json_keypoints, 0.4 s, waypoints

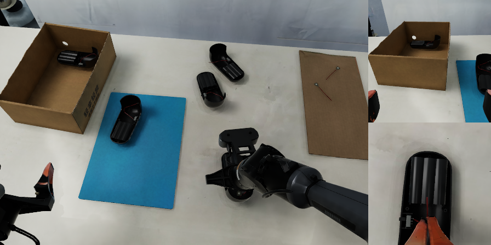R 263 -130 54, 30 4 -95, 18 -98 1, 1. L 198 311 170, 97 5 -24, 4 -100 -4, 100. Camera -3 -25 722, 52 4 -85, 8 -100 0
{"right": {"points": [227.1, -135.2, 168.3, 260.8, -120.1, 53.6, 264.6, -140.4, 53.9]}, "left": {"points": [81.7, 305.0, 199.1, 200.6, 251.2, 168.1, 195.6, 370.8, 172.8]}}

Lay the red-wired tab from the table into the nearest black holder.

{"right": {"points": [228.3, -136.4, 158.9, 261.5, -122.3, 44.0, 264.8, -142.0, 44.3]}, "left": {"points": [81.7, 305.0, 199.1, 200.6, 251.2, 168.2, 195.6, 370.8, 172.8]}}
